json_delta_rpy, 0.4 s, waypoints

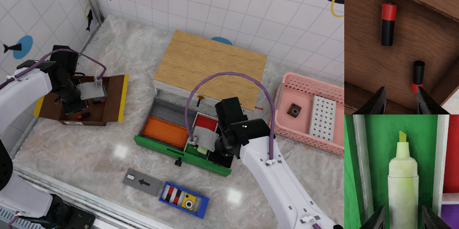R 333 -63 73, 0 18 -98, 100 0 0, 33. L 335 406 70, 10 10 -99, -74 -66 -14, 28. Camera 144 0 753, 36 14 -92, 35 -94 0

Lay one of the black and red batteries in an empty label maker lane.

{"right": {"position": {"x": 3.7, "y": -0.2, "z": 43.6}, "rotation": {"roll": 4.0, "pitch": -5.7, "yaw": -0.6}, "grip": 0.34}, "left": {"position": {"x": -8.0, "y": -2.2, "z": -34.4}, "rotation": {"roll": -1.5, "pitch": 6.2, "yaw": -0.6}}}
